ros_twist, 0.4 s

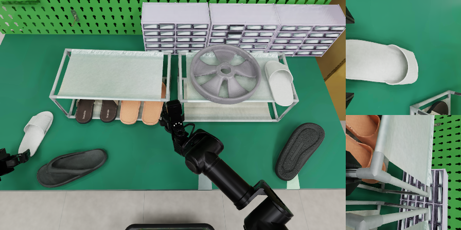R 626 25 140, 90 24 -37, 26 -96 1, 12. L 445 644 58, 74 1 -67, 0 -100 -1, 95. Camera 153 1 969, 46 0 -89, 2 -100 1

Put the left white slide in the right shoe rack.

right_twist: {linear: {x: 0.000, y: 0.000, z: 0.000}, angular: {x: 0.00, y: 0.00, z: 0.00}}
right_gripper: {position: 0.000}
left_twist: {linear: {x: 0.060, y: -0.005, z: -0.098}, angular: {x: 0.00, y: 0.02, z: -0.01}}
left_gripper: {position: 0.095}
